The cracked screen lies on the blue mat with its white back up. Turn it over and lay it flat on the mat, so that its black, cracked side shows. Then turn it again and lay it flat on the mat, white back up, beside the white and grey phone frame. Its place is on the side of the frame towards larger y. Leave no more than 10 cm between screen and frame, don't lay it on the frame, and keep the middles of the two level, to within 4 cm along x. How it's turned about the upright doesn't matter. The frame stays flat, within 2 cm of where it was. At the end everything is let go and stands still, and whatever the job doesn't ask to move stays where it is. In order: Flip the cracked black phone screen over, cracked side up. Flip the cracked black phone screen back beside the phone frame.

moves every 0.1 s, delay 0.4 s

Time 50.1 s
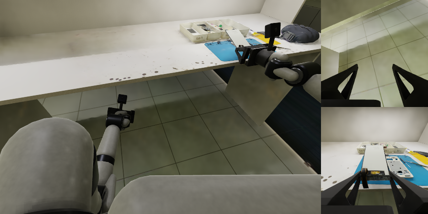C546 R582572399476515596597500524070e609564268 L440659385488564576598520499089e449608266

R498500504497500499490
R500501505495500498490
R498500506494499498490
R496500506495499498490
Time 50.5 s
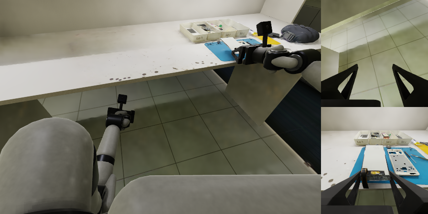C546 R581577401477532592597500525070e607561273 L440659385488564576598520499089e449608266

R498500505495500498490
R498499503
R499496502
R499498501
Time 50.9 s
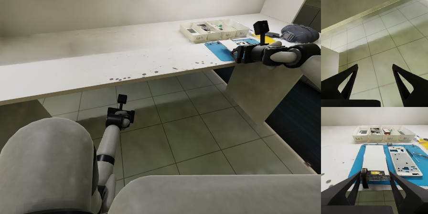C546 R581578403477539589597501525070e606560276 L440659385488564576598520499089e449608266

R500499500
hold
R500502501
R499505501499499499490
